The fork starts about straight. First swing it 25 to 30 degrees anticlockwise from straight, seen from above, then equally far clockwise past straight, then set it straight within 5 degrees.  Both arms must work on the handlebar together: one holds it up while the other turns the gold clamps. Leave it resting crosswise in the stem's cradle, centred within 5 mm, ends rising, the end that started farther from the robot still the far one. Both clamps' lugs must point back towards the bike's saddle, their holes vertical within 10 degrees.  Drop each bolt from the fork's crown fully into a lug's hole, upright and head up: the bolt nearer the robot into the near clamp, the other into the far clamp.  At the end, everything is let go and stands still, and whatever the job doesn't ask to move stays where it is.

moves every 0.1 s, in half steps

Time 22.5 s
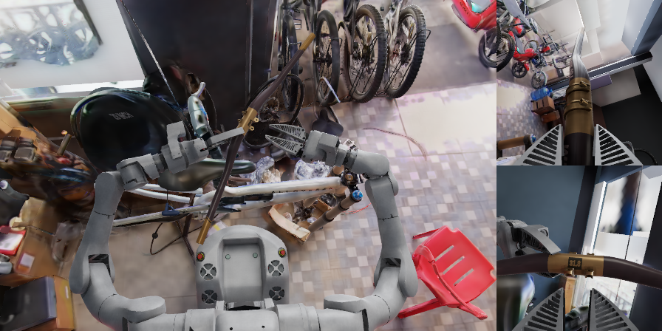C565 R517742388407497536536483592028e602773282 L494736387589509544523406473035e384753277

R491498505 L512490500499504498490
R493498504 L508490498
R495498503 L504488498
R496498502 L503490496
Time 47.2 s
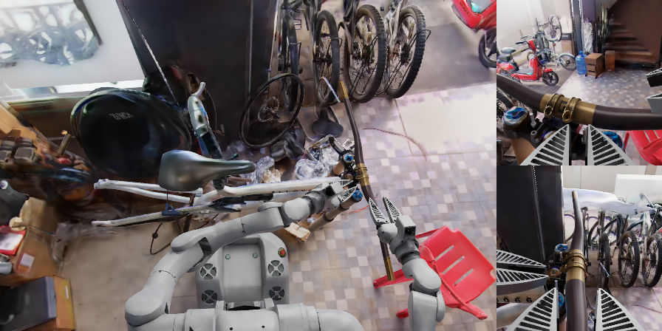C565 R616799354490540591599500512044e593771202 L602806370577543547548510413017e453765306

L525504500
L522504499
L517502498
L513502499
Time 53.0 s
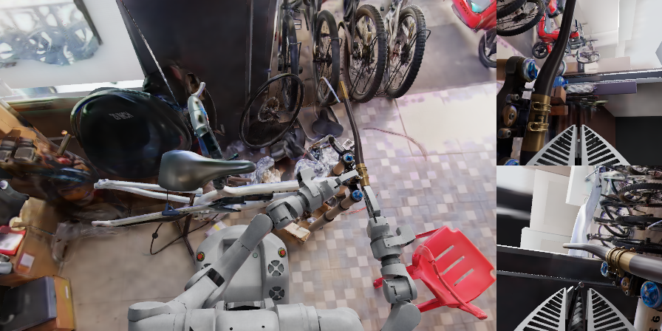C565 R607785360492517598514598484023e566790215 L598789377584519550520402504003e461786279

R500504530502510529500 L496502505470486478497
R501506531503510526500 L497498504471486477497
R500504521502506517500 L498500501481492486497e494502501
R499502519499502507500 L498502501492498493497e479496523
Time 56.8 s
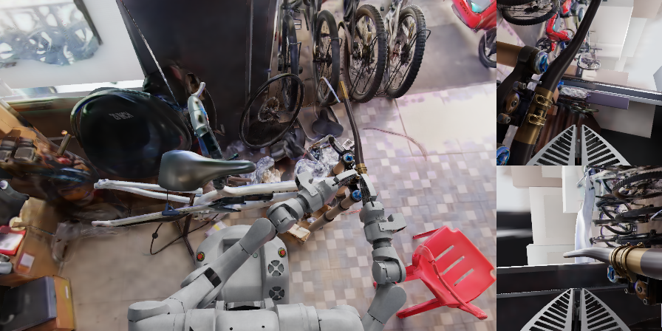C565 R607787373496515599496599484007e562794226 L597790377583517553507402521004e458786281

L500500500500500500515
L500500500500500500513
hold
hold
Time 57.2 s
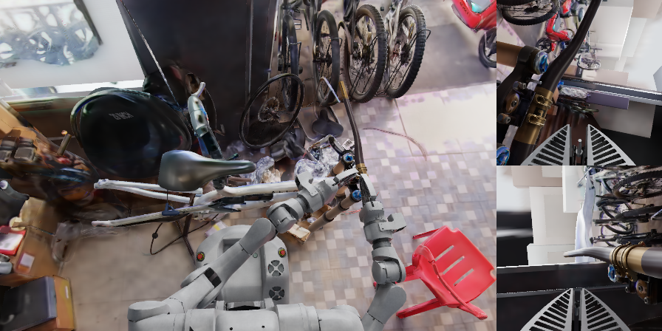C565 R606787373496515599496599485007e562794226 L597790377583517553507402520017e457786281

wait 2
L485498497502500504500
L468496492505502504500
R503498501501494490494 L460506490513504511500
R504498503501490481494 L459514488518506515500
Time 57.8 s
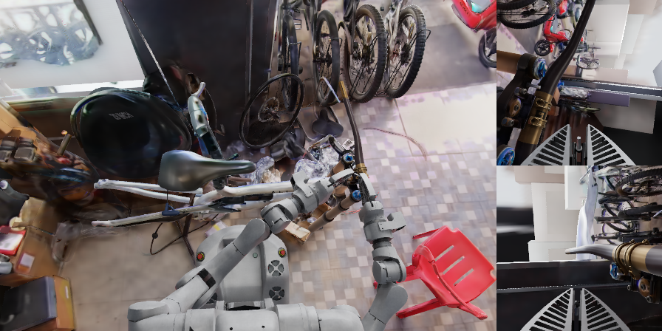C565 R605787374493514599500599486007e565794226 L592788376583517552511402515017e452787281

R514502504498488471494 L469520490525510520500
R513500507500486466494 L479522491529512523500
R513498507500484463494 L484522495531512524500
R513496507500484463494 L485520494532512526500
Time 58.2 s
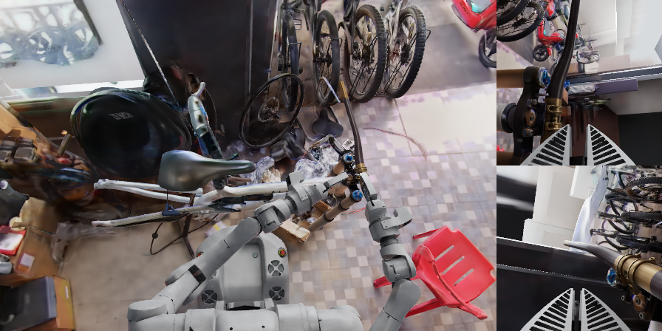C565 R606787375486517598524596487007e575792227 L588791374585520549526404494017e445785285

R513494507500484463494 L485522494531512527500
R512494509500482463494 L486520496532512526500
R512492509500482463494 L486520496532514526500
R514492508502484462494 L485522497532514526500
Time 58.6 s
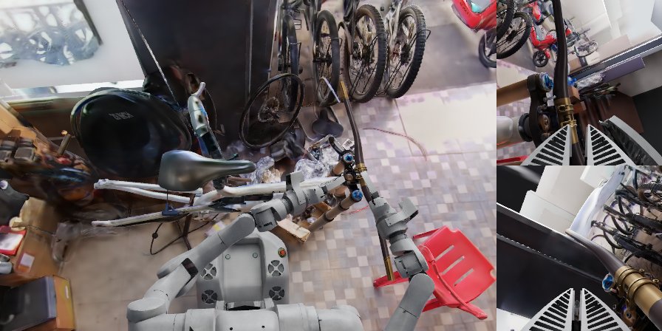C565 R606787376479521595549587492007e587789230 L586795373585524547540413471017e439782290

R514492508502484462494 L485520497532512526500
R514492508500484463494 L486522496531512524500
R514492508500484463494 L486520496531512524500
R513494507500484463494 L485522497532512526500
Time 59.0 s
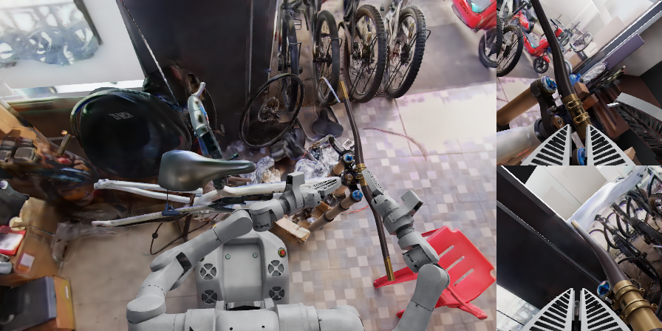C565 R607786377474526593570572500007e596784232 L584798371585528545550429450017e434778295

R513502507500484463494 L487518498532512526500
R510506506500484463494 L489518501530512525500
R508510507501484465494 L495514503530512525500
R502516508501482465494 L498512505532512526500e500480521
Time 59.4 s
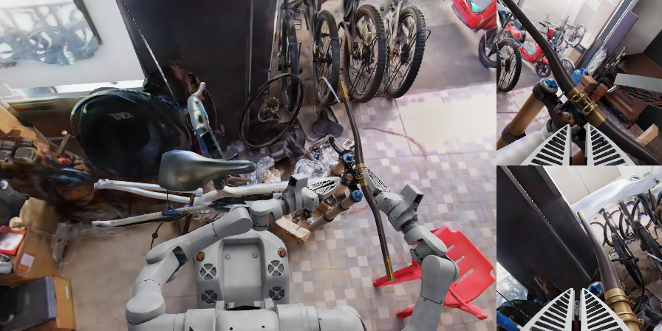C565 R607788378470533589585552509007e604779233 L584801370583533545555451433017e432773300

R502520508500482463494 L504510507532512526500e504480520
R502520508500484463494 L506510503531512524500
R502520508500484463494 L507510505531512524500
R499520507502482462494 L505510509531512524500
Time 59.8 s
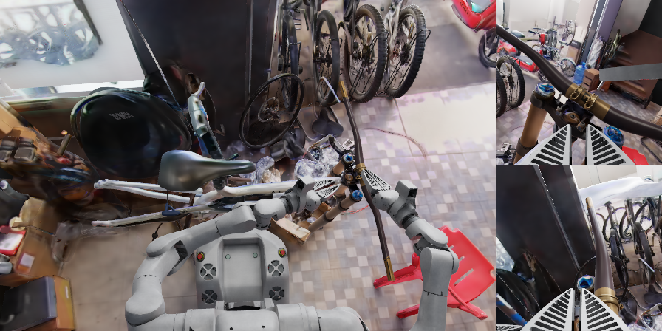C565 R607793379469541586593529520007e610773233 L585803370581536545555476420017e434768304

R498520508502484467494 L504508511529512523500
R498518505502488474494 L503506510528510521500
R500512504501490481494 L503506510520506516500
R500510504500494488494 L503506505516506512500
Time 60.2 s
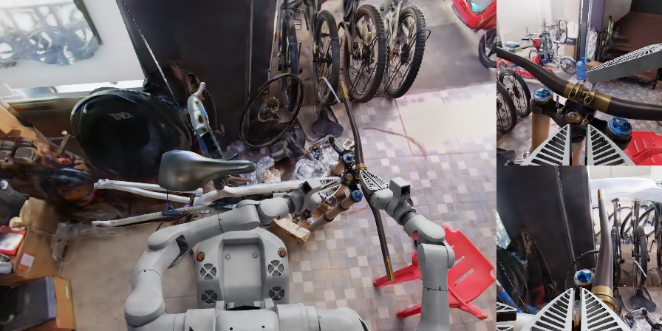C565 R606797380468545583595514528007e613769233 L587804370580539546551496414017e435763308

R502510504501498493494 L501504506512504509500
R504510503502498495494 L498506505512504509500
R506508503502498495494 L499506507512504509500
R506508503502498495494 L500506504510504510500
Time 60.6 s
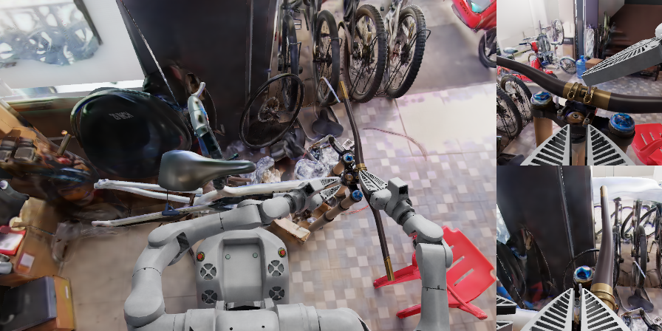C565 R606799380468546583595511530007e613769233 L587805371579540546549505413017e436761310

R504510503499498494494 L500506504510502510500
R504506503 L500504504507502505500
R505502502 L498502505
R507504501 L497502504
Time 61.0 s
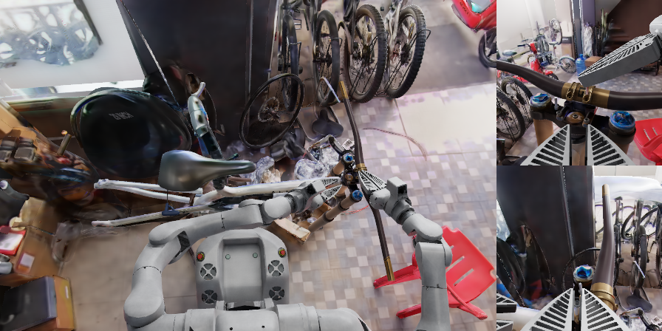C565 R606799380468547583595509531007e614768233 L588805371579541546547509412017e437760311

R505504502 L496504505
R504502500 L496504505
R504502500 L497504504
R505500502 L499502503
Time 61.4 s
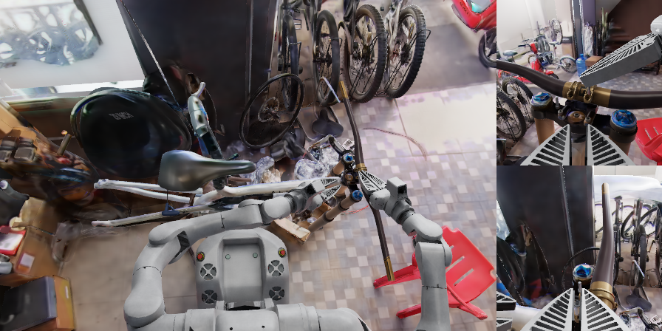C565 R606800380469547582595509531007e614768233 L588805371579541547547510412017e437760311

hold
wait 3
R502500504
R501504506
R499504507
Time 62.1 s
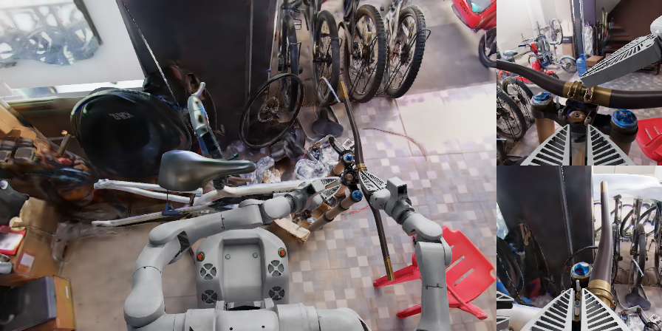C565 R606801380469548582595509531007e614768233 L588805371578541547547510412017e437760311

R498502505
hold
hold
R499496503
R499496503
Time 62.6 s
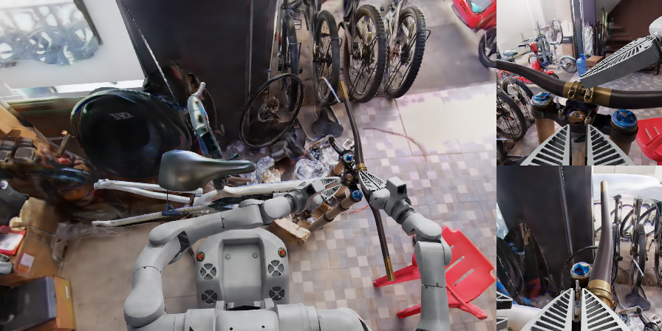C565 R606801381469548582595509531007e614768233 L588805371578541547547510412017e437760311

hold
hold
hold
hold
R497502499
R497502499
R497502499
R497502499
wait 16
R499502498
hold
hold
hold
hold
hold
hold
hold
hold
hold
R502502499
R502504499
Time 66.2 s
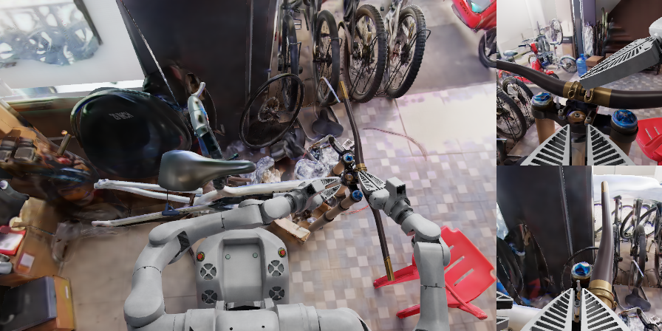C565 R606802381469547583595509531007e614769233 L588805371578541547547510412017e437760311

R500504500
hold
R500502500
R502502499
hold
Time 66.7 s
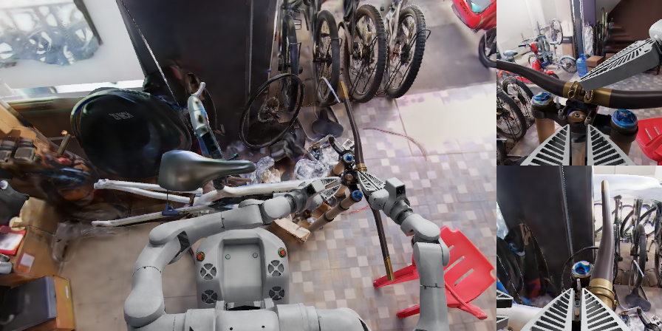C565 R606802381469547583595509531007e614769233 L588805371578541547547510412017e437760311

hold
hold
hold
R500500500
R500498500
hold
R500498500
R500498500
R501498502
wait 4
R500496500
R498494501
R498494501
R498494501
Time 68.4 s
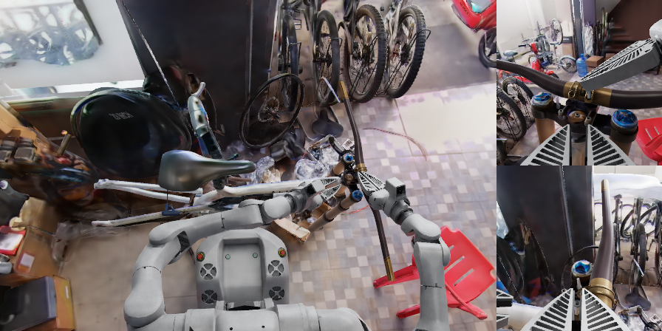C565 R606802380469548582595509531007e614769233 L588805371578541547547510412017e437760311

R499494503
R499496503
hold
hold
hold
hold
R500502500
R500504500
R500504500
R500506500
R500506500
R500506500
R499504498
R499504498
R499504498
R499504498
hold
hold
hold
R500500500
R500498500
hold
R502498499
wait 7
R500502500
R500504500
R500504500
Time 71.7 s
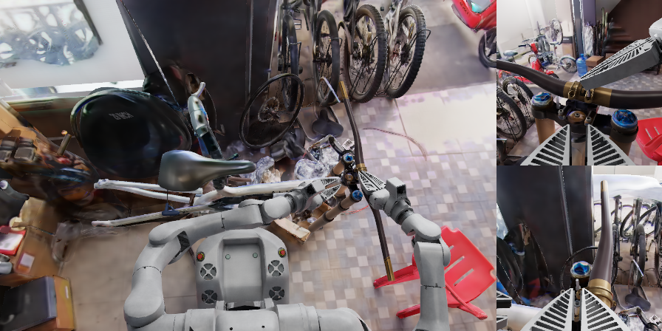C565 R606802381469547582595509531007e614769233 L588805371578541547547510412017e437760311

R497504499
R497504499
R497502499
R496502502
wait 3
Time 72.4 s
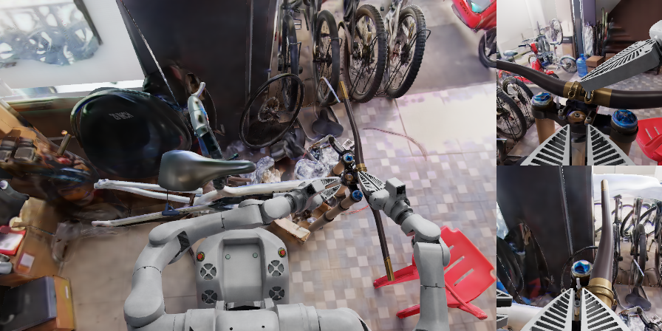C565 R606802380469547582595509531007e614769233 L588805371578541547547510412017e437760311

hold
R500498500
R500494500
R500496500
R499496503
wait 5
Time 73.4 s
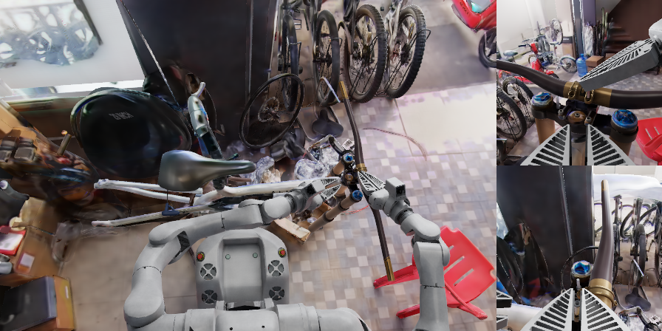C565 R606802381469547582595509531007e614769233 L588806371578541547547510412017e437760311

hold
R500496500
R500494500
R502494499
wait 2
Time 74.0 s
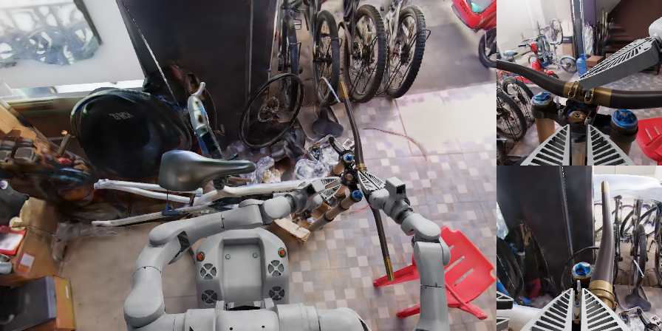C565 R606802381469547582595509531007e614769233 L588806371578541547547510412017e437760311

hold
hold
hold
hold
hold
hold
R499502498
R499504498
R499504498
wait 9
R500506500
R500508500
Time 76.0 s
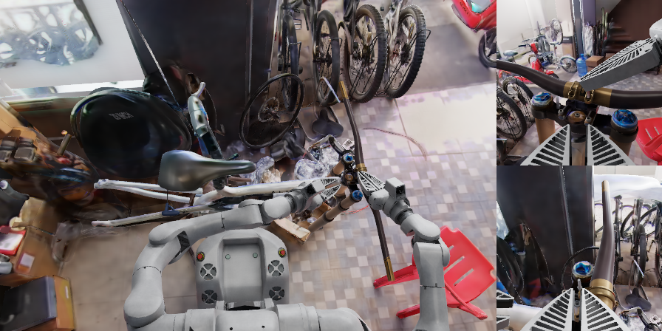C565 R605802380469547582595509531007e614769233 L588806371578541547547510412017e437760311

R500506500
R503504501
R503504501
R503502501
